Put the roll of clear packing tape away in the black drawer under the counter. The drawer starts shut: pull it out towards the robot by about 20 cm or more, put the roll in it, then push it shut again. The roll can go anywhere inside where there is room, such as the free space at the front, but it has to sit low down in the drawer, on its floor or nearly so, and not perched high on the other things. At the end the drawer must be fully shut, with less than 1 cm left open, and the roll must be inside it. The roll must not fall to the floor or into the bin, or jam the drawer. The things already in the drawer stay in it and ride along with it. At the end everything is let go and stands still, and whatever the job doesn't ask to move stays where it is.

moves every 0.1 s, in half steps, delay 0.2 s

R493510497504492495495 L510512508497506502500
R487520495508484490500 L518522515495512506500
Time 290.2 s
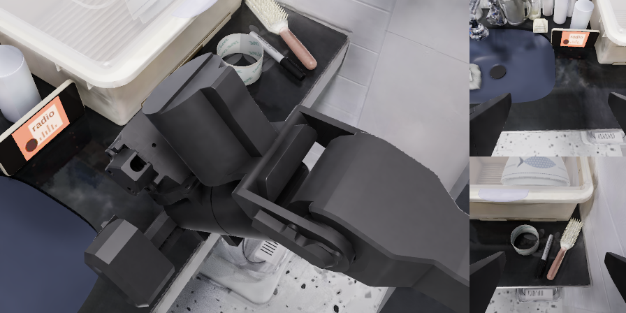C556 R538613410440568542556499583087 L477612316437565542555499584086

R474538491516470481489 L538544530489526512494
R465552485523458474492 L551562542483536517494
R460560484527452472487 L567582554479546522493
R459562483527450472495 L574588561476550524500
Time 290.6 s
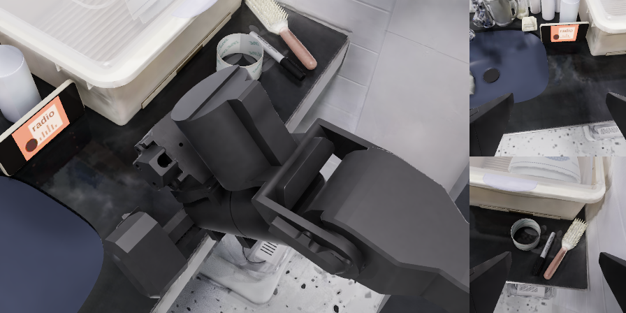C556 R535618408440570538543488590072 L483618321439564547565506576080

R460560484527450472486 L578594563474552526491
R461558486525452470495 L577592561475552527500
R458562485525452470486 L576594559477552526490
R459562487527452472500 L574596561477552526500
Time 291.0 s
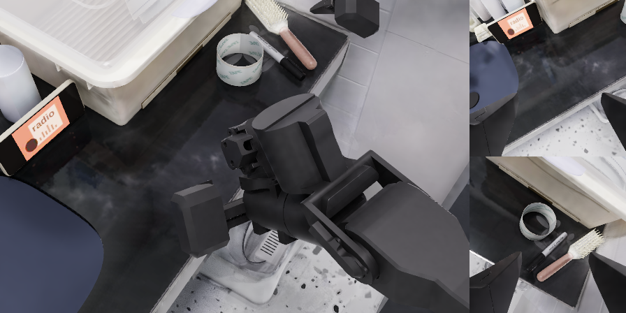C556 R528632404443577529505468594054 L498636333447563557584528546070

R457566491527452472488 L571600560478548525491
R455568495527452472500 L567602558479546527500
R456572504522460475494 L561606555483542529491
R457570508518468480500 L555610554483540529500
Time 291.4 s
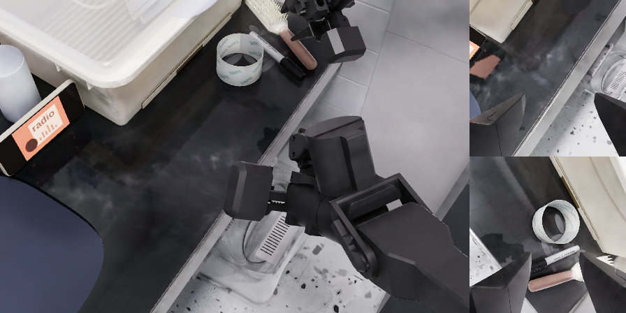C556 R522646402450583523465456583038 L513655345458564564587548509058

R468554510511478488500 L545616551488534528491
R477536509507486493500 L540618550492530527500
R489516505503494498500 L531622544496526529490
R498504504 L523624543499522530500
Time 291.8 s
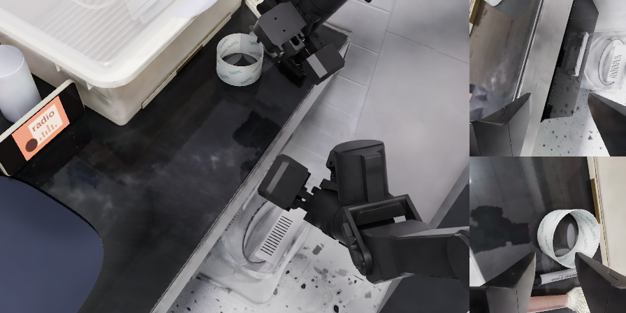C556 R516659403456587522443454568034 L524679356464564568575563481047

L514624541501518529491
L510620546502516528500
L498610553500510522494
L482598561499504516500
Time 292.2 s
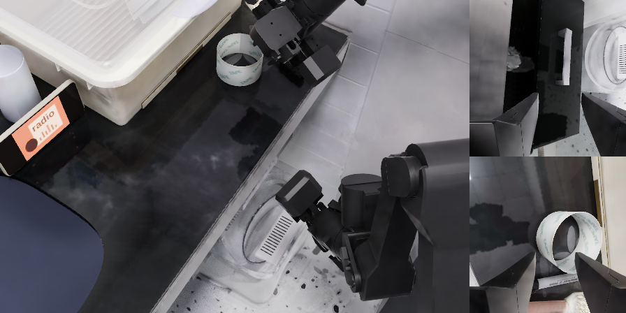C556 R515660404456587521441454567034 L529704364463557573558576470035

L471574559497498509500
L468554552496494505500
L473534538497494502500
L481522528
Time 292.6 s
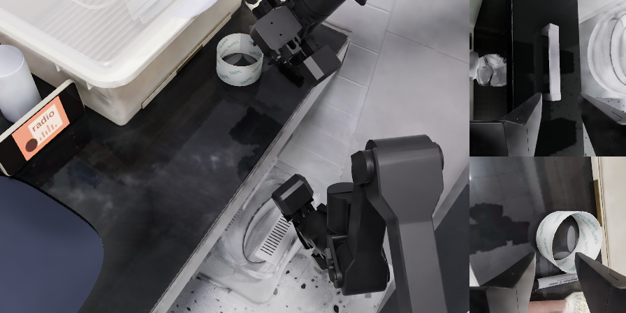C556 R515660404456587521441454567034 L525722375459554573549581467032

L492512513
L499504506
hold
hold
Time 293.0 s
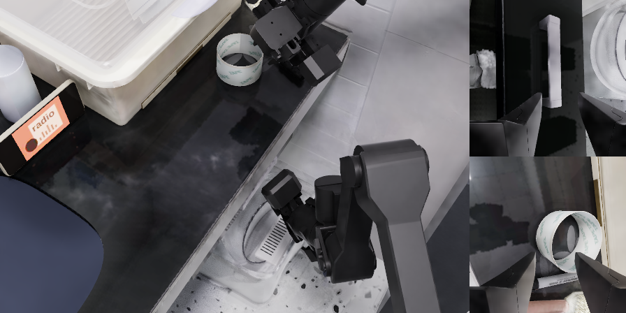C556 R516660404456587522441454567034 L522726379457555572549581468032

hold
R498506501 L492506510
R497510502499502498500 L484514519
R491520501498504497500 L470528533
R490526502497504495500 L459536543
R491532504495504493500 L458538544
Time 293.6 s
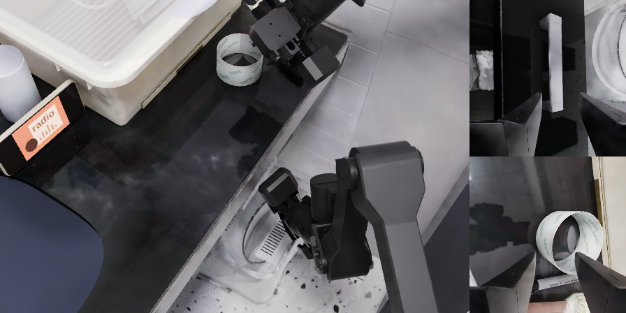C556 R515661404456587521441455567034 L520728382457555572549581468032

R489532505495504496500 L462536544
R491532504495504496500 L472528534500500500495
R491528504497504495500 L483520524500500500495
R490524502 L489514515
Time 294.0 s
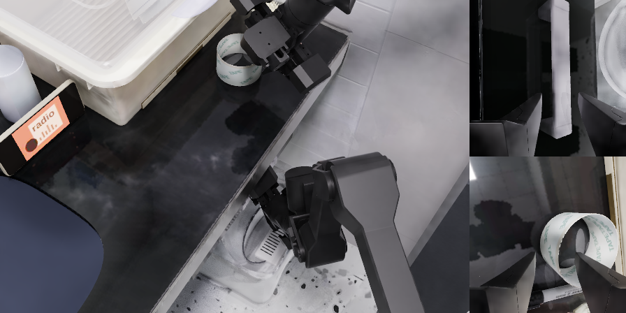C556 R513667405460589520442458570034 L512735390457555572550581468030

R490518502 L490510514
R494516502 L495506506
R496514501
R498508501500502500465 L500502500498500501473
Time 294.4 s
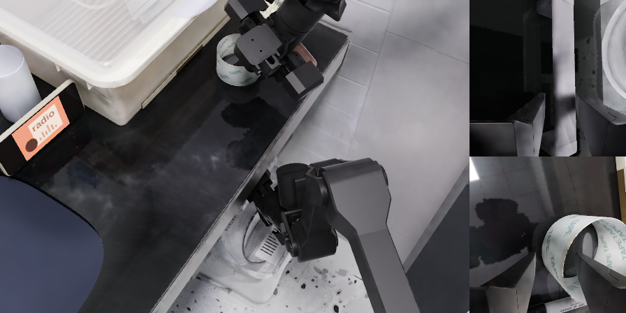C556 R511671405462590519442461571034 L510738394458555572550580468026

R500506500500502500465 L500500500500500500473
R500502500500500500479 L501498502501500502483
L500500500500500500484
L498498501500500500484
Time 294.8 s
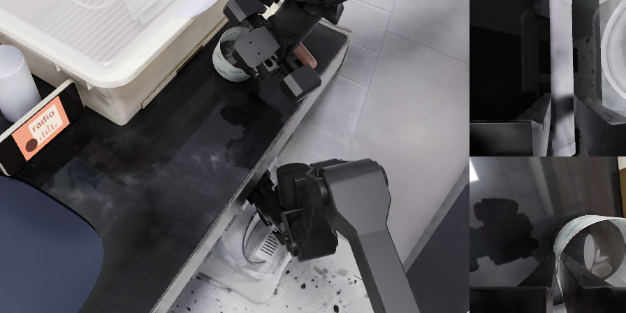C556 R511672405462590519443460572001 L510739394457555572550580467016

L500500500500500500484
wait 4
R504494499 L511500495
R506488498 L521500488
R512476496 L541504471498502497490
R516470491 L556502466498504494490
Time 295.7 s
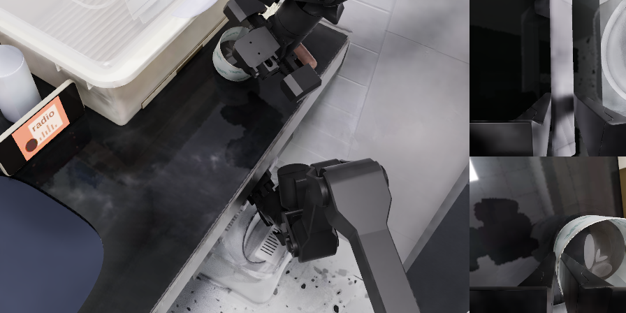C556 R511672405462590519443460572001 L511739393457555572550580468016

R523468494500502500499 L570504454499504491490
R528468495497506500499 L578502451498506490490
R532472497496510501499 L581502448496506488490
R537476501496512501499 L578500451495504486490
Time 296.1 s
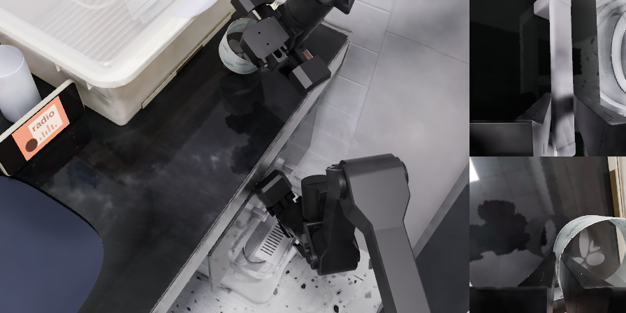C556 R514666404462590520443460572001 L522739386462558572552578466016

R541484503494514499499 L581502451497504485490
R541488503493516497499 L579502449497504485490
R542488505494518499499 L579500449497506485490
R541486506494518499499 L579502449495506486490
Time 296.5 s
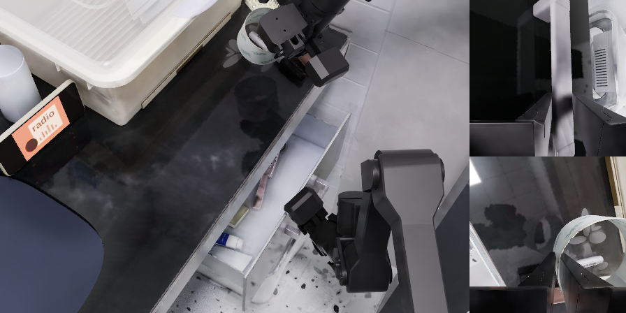C556 R521661404464591520450463578001 L538739376469563572559572462015

R542488505493516500499 L576502452496504488490
R542488505493516500499 L574500456498504487490
R537490504494514499499 L561500462498504490490
R531490503494512499499 L551500469499504491490
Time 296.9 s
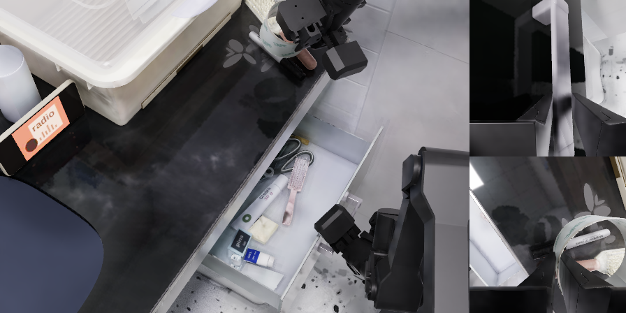C556 R529658405467592521459466585001 L553739367477567571563565459014

R524494503497510500499 L537500476498502494490
R517496503497508500499 L526500482499502496490
R509500499 L514500492
L505500497
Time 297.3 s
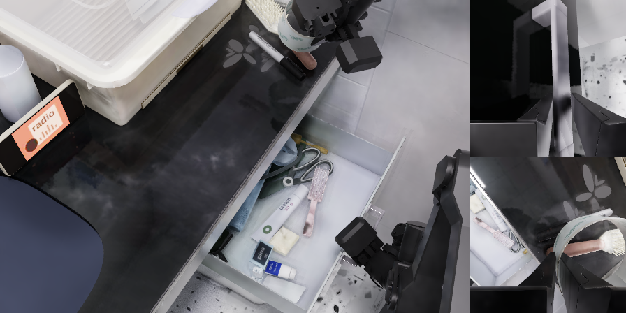C556 R534656405469593521466469589001 L562739361482569571566561457013

hold
hold
hold
hold
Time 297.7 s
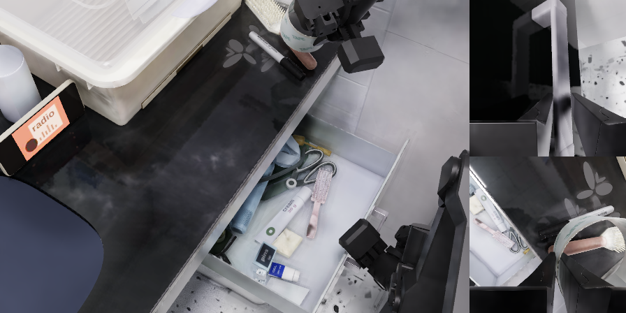C556 R535656405469593520467470589001 L564739360483569571566561457013

R507500495497510500499
R515502490493520500499
R530506477486540500499
R540506467480554499499
R547508460476566500499
R550510456474570501499
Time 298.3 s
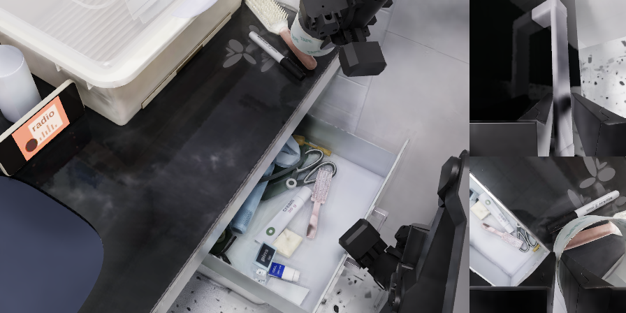C556 R538656402473594521485475596001 L564739360483569571566561457013

R551526455473570499499
R551544455473570499499
R539582465477556499499
R529610475484540499499
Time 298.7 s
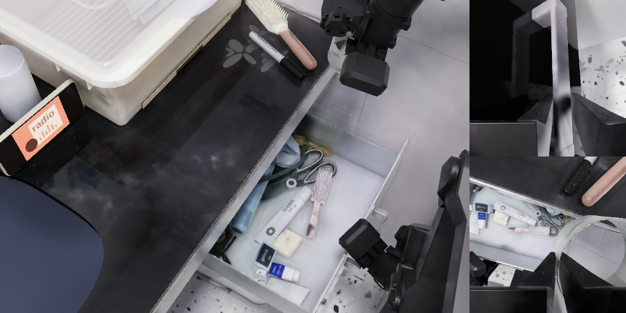C556 R546658394483597516533490594001 L564739360483569571566561457013

R515624487492518499499
R507626495496506498499
R502624499
R500624500
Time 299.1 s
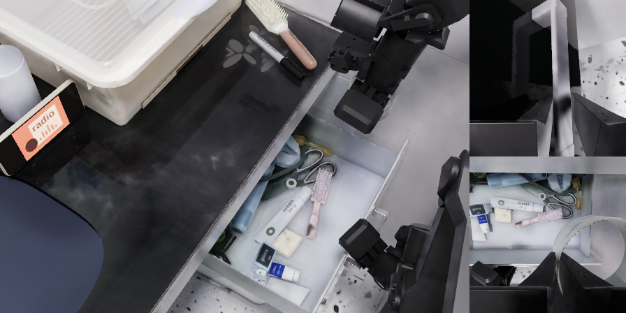C556 R551679390488599512555497584001 L564739360483569571566561457013

R500624500
R500624500499500498499
R500624497
R500622497499500498499
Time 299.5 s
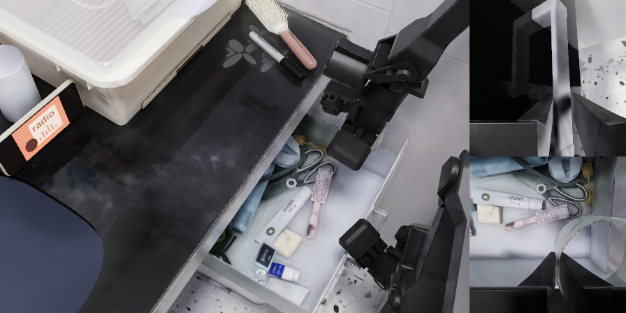C556 R552704390488599511555497584001 L564739360483569571566561457013

R507608495498500497499
R508596494
R510586493498498497499
R511582492
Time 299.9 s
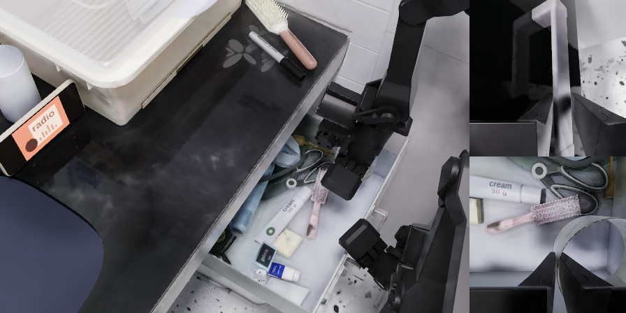C556 R553727389491599510555496584001 L564739360483569571566561457013

R510568493498500497499
R507554495
R502540499
R502532499
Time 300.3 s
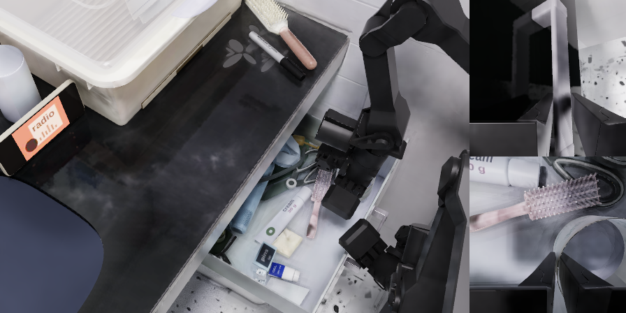C556 R556741387493599509554496584001 L564739360483569571566561457013

R499516498500500500523
R499504498500500500523
R499500498500500500518
hold
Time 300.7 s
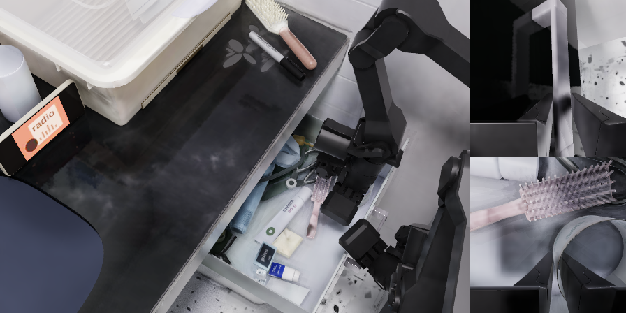C556 R556746387493599509554496584016 L564739360483569571566561457013

hold
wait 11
R498484501
R498468501
R497438502
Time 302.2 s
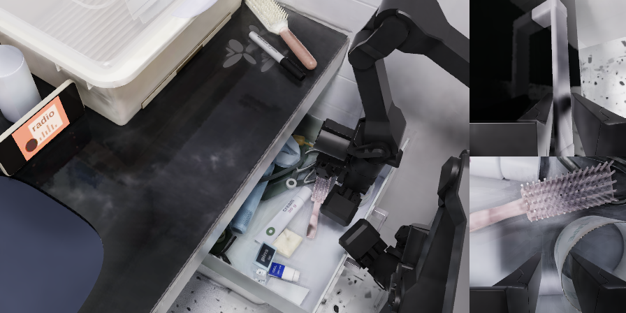C556 R555746387492599509554497584024 L564739360483569571566561457013

R495414503
R492388506502500503500
R493374507505500507500
R493368507506500508508 L489498508500498500490
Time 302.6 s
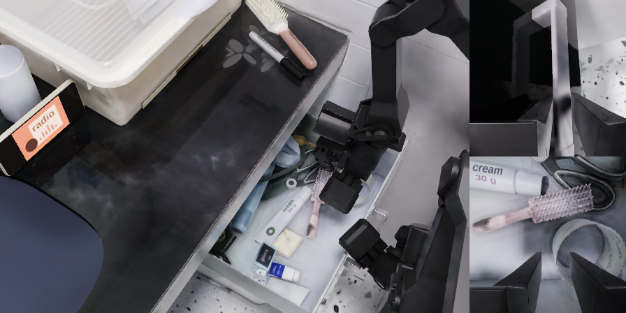C556 R554732388492599509554497584024 L564739360483569571566561457013

R495368506505500507508 L477498516501498504490
R497366507506500508509 L458498527501498509490
R503366505505500511500 L444498534502496510490
R505368507506500513508 L428498543504494512490
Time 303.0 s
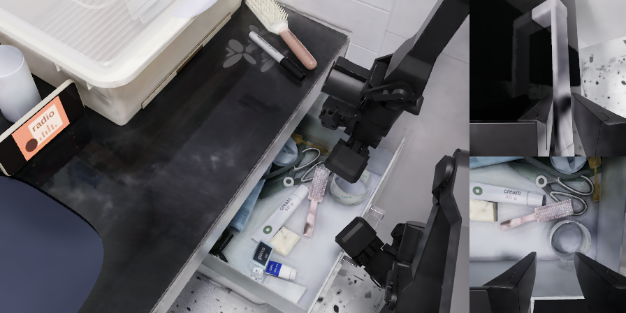C556 R552706389487598512555497584033 L561739362482569571566562457013

R505366504508498511506 L421498548503494515490
R505374504508500511508 L418498550503494515490
R507382503507500510500 L419498549503496515490
R505404504506500508506 L421498548503496515490
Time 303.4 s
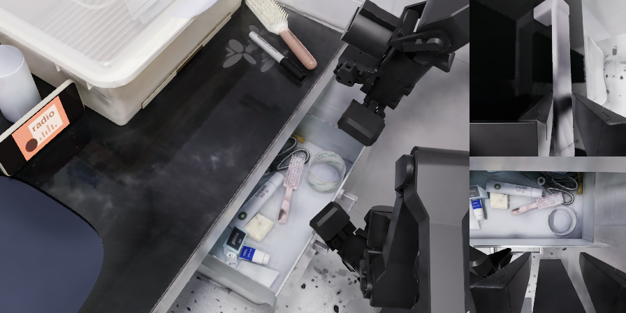C556 R552680391479596517555497584042 L548739370475565571562568460013

R504420502505500507500 L419500549503496515490
R504446502503500505500 L417500548503494515490
R501460502 L419498549503494515490
R501482502 L425500543502496513518
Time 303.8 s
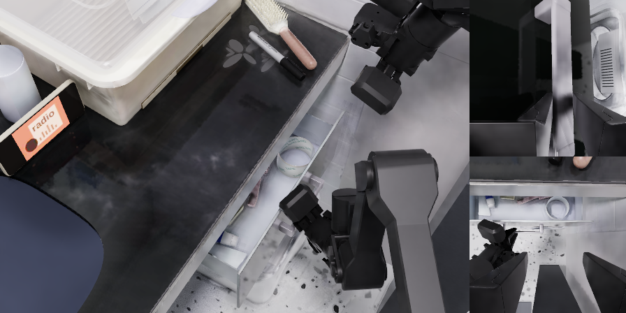C556 R552662391474594520555497584048 L532738380467560572557574464014

R501494502 L429500542501496512518
L442500536500498510517
L450502530499496506500
L463500521
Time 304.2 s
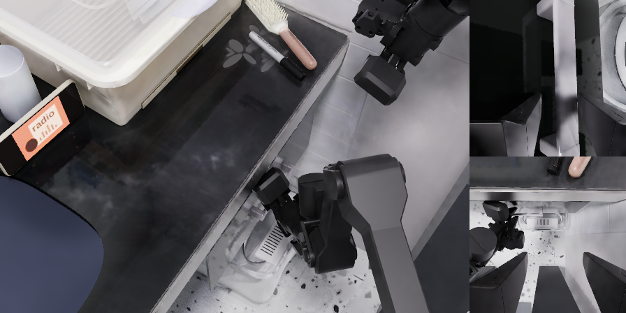C556 R552658392473594521555497584048 L518738389460556572550580466033

L473502514
L482502510
L485504506
L493504500
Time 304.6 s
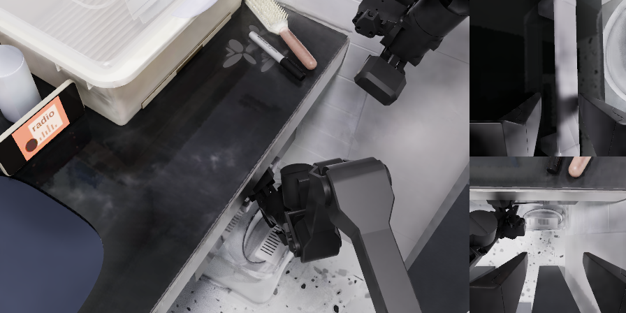C556 R552658392473594521555497584048 L511738393458555572549581467033

L497504500
L499504498
hold
hold
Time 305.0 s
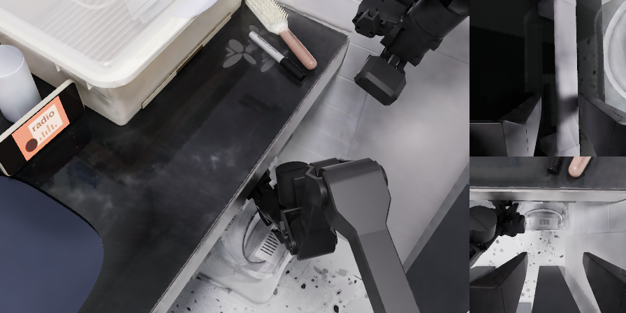C556 R552658392473594521555497584048 L510738394458555572550581467033

hold
hold
hold
L505492487
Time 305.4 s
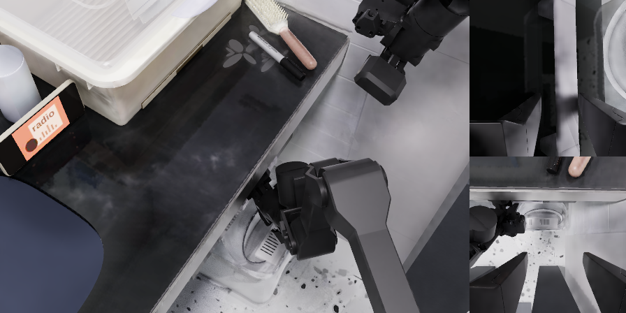C556 R552658392473594521555497584048 L510738394458555572550580467033

L514484475
L539474461500500500507
L557464456500500500507
L562462456500500500508
L560464463
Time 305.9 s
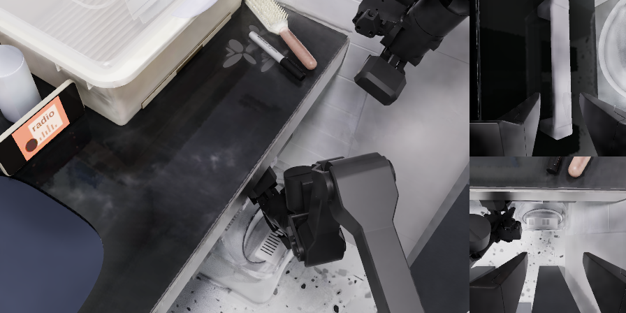C556 R552658392473594521555497584048 L514734389457555572549581467037

L547474472
L534482479
L515492490
L506496498
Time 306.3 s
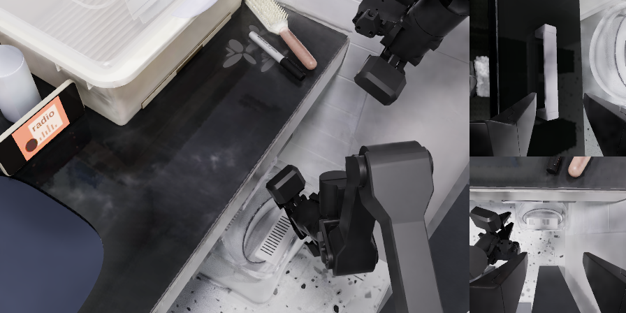C556 R552658392473594521555497584048 L524728382457555572549581467041

hold
hold
hold
hold
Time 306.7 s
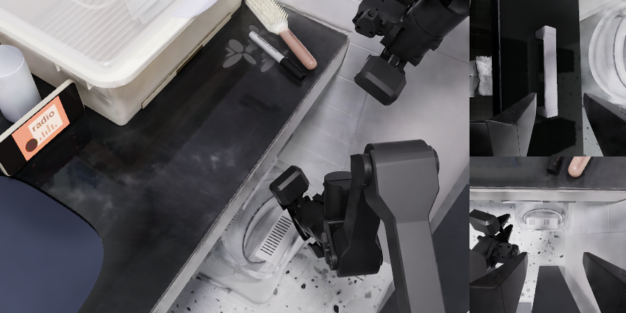C556 R552658392473594521555497584048 L525727382457555572549581468041

hold
hold
hold
hold
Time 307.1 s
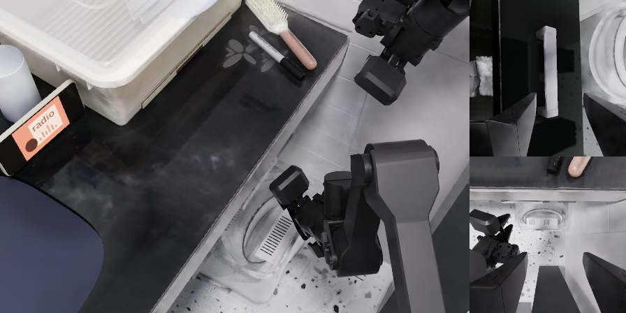C556 R552658392473594521555497584048 L525727382457555572549581468041

hold
hold
hold
hold
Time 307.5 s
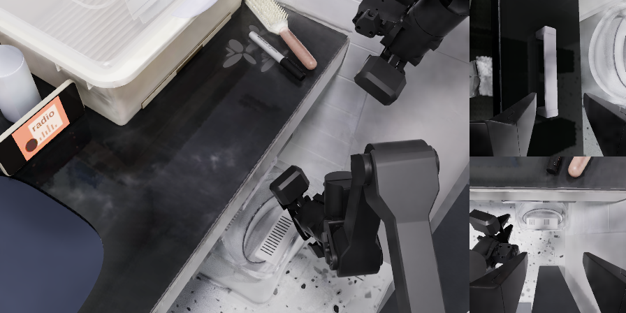C556 R552658392473594521555497584048 L525727382457555572549581467041

hold
hold
hold
hold
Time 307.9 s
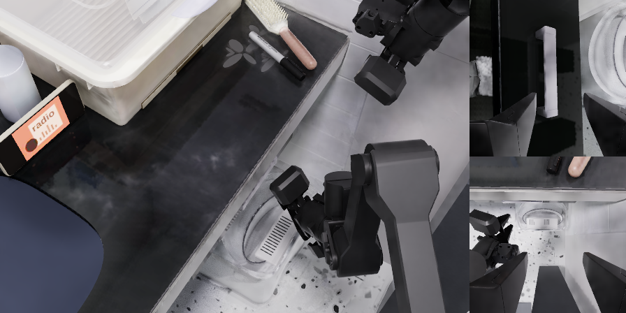C556 R552658392473594521555497584048 L525727382457555572549581467041

done
